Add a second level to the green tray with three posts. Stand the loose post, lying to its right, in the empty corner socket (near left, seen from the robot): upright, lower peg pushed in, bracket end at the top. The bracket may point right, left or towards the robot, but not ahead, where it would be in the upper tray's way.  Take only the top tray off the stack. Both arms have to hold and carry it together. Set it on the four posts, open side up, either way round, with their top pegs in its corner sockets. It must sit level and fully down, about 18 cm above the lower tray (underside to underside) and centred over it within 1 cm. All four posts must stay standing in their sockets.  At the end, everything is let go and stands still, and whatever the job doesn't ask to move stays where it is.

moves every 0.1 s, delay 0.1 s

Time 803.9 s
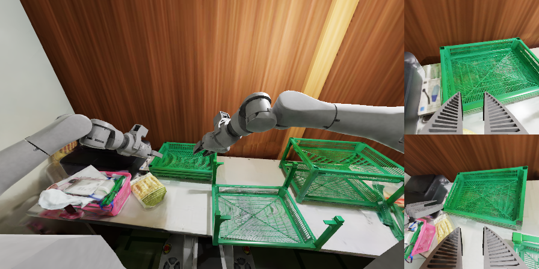C530 R494599377454576546589542519041e610541306 L437620405527574562595492468041e385549278 E500530

R605541663509536457500e398415558 L477496562499486503500e524493551
R593537647513528466500e413459539 L482502555499489502500e523487546
R559536607511517480500e435499524 L484501553501491501500
R522538559506506492500e459520512 L494513542501495500500
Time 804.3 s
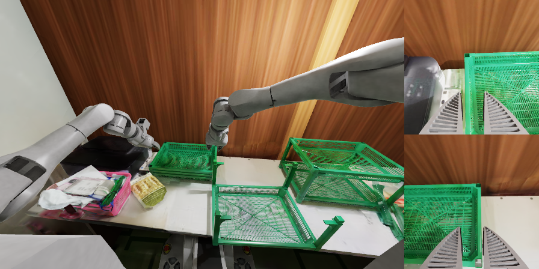C530 R517617415499584555599507491041e588520324 L427624426511577563599497486041e395549297 E500530

R502542524 L504521533
R500533509 L505517522
R501524504 L504510515
R501513502 L503504508
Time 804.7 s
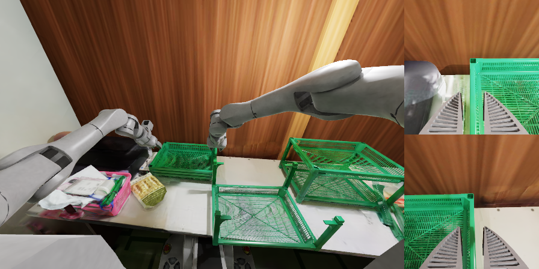C530 R520630428503582557599504489041e577527327 L426632437510577563599496489041e402547306 E500530

R501507500 L502499503
R501503499 L502498502
R502503499 L501499501
R502503499
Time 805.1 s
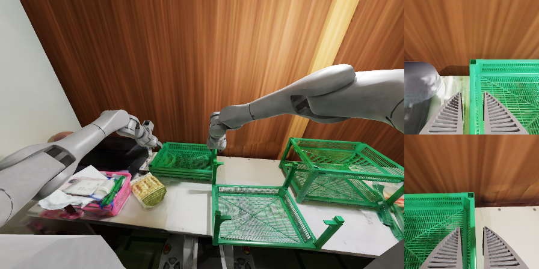C530 R520632428503582557599504489041e576528327 L427633439510577564599496489041e403547307 E500530

R502503499
R501502499
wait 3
R501507501 L500506500
R500513501 L500513500
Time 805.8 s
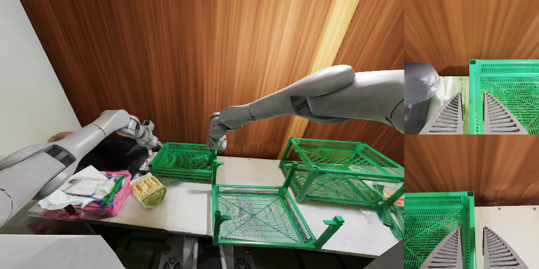C530 R521633428504582557599503489041e576529327 L427633439510576564599496489041e403547307 E500530

R499518500 L500521499
R498521500 L500524499
R498519500 L500521499
R498515500 L500516499
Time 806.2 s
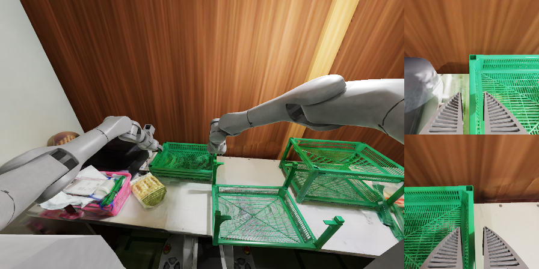C530 R521640428504582557599503489041e574533326 L427640439510576564599496489041e405549308 E500530

R498507501 L500509499
R498502501 L500505498
R498499502 L500503498
R499499501 L500502499
